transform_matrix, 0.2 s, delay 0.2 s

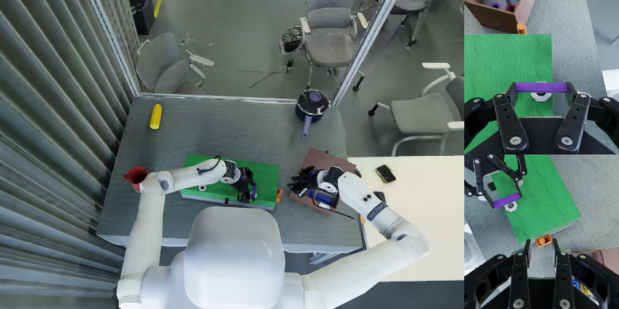R 406 -244 254, 27 46 -85, 87 -50 0, 32. L 394 -96 159, -6 -52 -85, -99 10 0, 66. Camera -22 -19 1273, 47 2 -88, 5 -100 1
right matrix: 0.424 0.866 0.266 0.406 0.733 -0.500 0.461 -0.244 0.532 0.000 -0.847 0.254; gripper: 0.032
left matrix: -0.085 -0.995 -0.056 0.394 -0.847 0.102 -0.522 -0.096 0.525 0.003 -0.851 0.159; gripper: 0.066

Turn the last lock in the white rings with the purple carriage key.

right matrix: 0.425 0.865 0.266 0.406 0.733 -0.502 0.460 -0.244 0.532 -0.001 -0.847 0.254
left matrix: -0.086 -0.995 -0.056 0.396 -0.848 0.103 -0.519 -0.095 0.522 0.003 -0.853 0.156; gripper: 0.086
